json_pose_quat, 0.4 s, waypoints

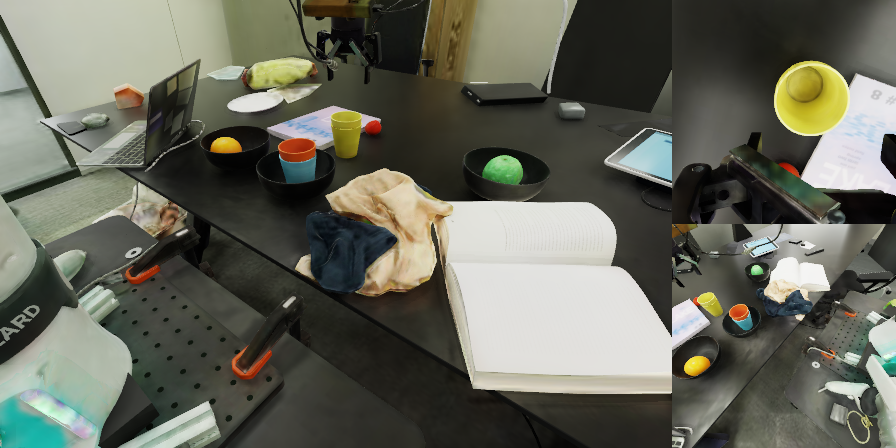R 732 246 185, 2 1 -100, -32 95 0, 88. Camera 47 -307 419, 60 53 -60, 65 -76 -2
{"arm": {"position": [0.732, 0.246, 0.185], "rotation": [0.012, -0.161, 0.987, 0.001], "gripper": 0.088}}

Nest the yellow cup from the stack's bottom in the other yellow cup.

{"arm": {"position": [0.719, 0.245, 0.189], "rotation": [-0.001, -0.162, 0.987, 0.006], "gripper": 0.089}}
